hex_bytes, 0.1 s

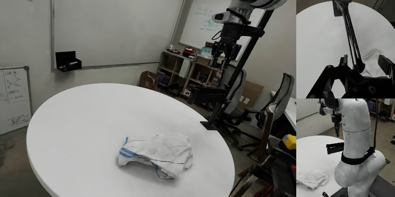R 332 69 651, 6 100 -4, 22 -6 -97, 63. Camera 415, 11 41 91, 97 -26 0

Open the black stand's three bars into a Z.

8037EA8B78207DE76340F
